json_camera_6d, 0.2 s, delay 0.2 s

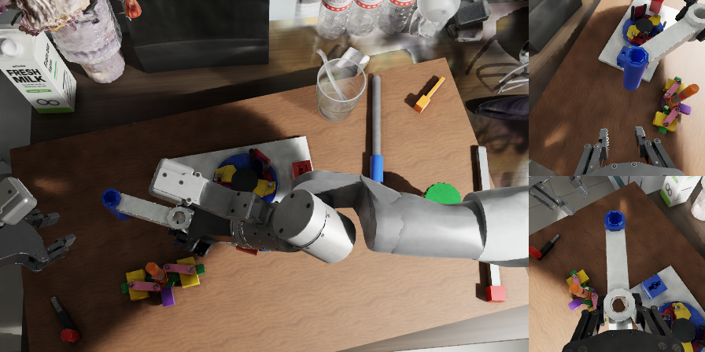R -118 64 810, -68 3 73, 29 -91 30, 32. L -297 78 824, 51 -18 84, 65 72 -24, 34. Camera 1042, 0 -32 -95
{"right": {"position": [-0.118, 0.064, 0.810], "rotation": [-0.675, -0.418, -0.609, 0.288, -0.908, 0.304], "gripper": 0.032}, "left": {"position": [-0.297, 0.078, 0.824], "rotation": [0.562, -0.672, -0.482, 0.654, 0.718, -0.240], "gripper": 0.034}}

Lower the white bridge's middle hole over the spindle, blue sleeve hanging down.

{"right": {"position": [-0.144, 0.122, 0.797], "rotation": [-0.684, -0.399, -0.610, 0.277, -0.916, 0.289], "gripper": 0.020}, "left": {"position": [-0.296, 0.078, 0.824], "rotation": [0.561, -0.673, -0.481, 0.654, 0.717, -0.241], "gripper": 0.034}}
